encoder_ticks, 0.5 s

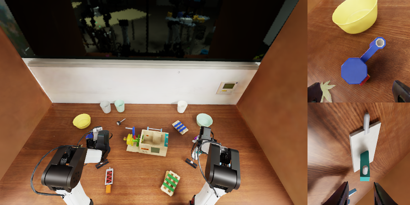R joints -16 103 50 -6 37 -78, 342 -450 53, 23 -68 -69, 70 -38 61, 24. L joints -6 103 36 30 -45 -3, 393 328 74, 63 64 -44, 52 -77 -37, 71. Camera -57 -32 886, 69 -3 -73, -1 -100 3
1868,3220,2612,1985,2465,1159,24,1975,3215,2457,2394,1535,2011,71

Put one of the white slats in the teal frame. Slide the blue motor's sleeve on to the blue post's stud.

1866,3219,2612,1988,2474,1153,24,1975,3215,2457,2395,1533,2011,72
